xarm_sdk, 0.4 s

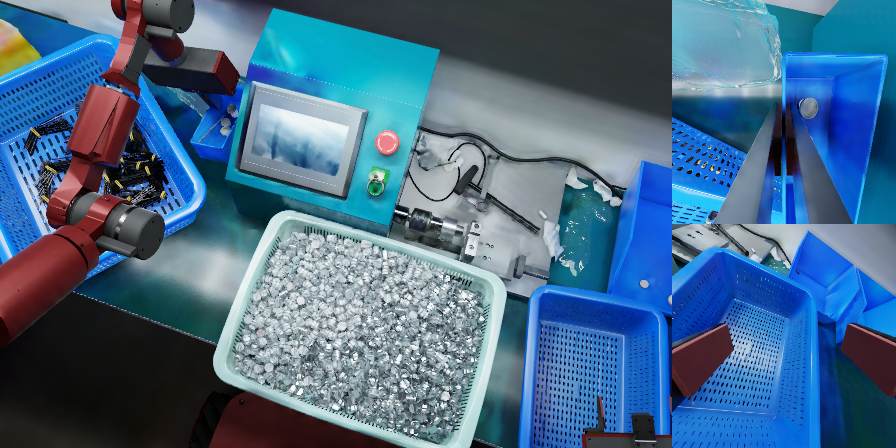R 394 -424 168, 79 -1 -61, 28 -88 37, 92. L 696 401 144, 13 -21 -97, 3 -98 21, 2. Camera 173 -26 1096, 35 12 -93, 33 -94 0
right.set_servo_cartesian([394.5, -423.5, 168.3, 148.5, -44.2, 40.7])
right.set_gripper_position(849)
left.set_servo_cartesian([696.3, 400.8, 143.8, 167.7, -7.2, 3.4])
left.set_gripper_position(22)

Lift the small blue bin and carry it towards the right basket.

right.set_servo_cartesian([394.7, -423.5, 168.5, 148.6, -44.2, 40.6])
left.set_servo_cartesian([695.1, 401.8, 163.1, 168.2, -7.2, 3.3])
left.set_gripper_position(0)
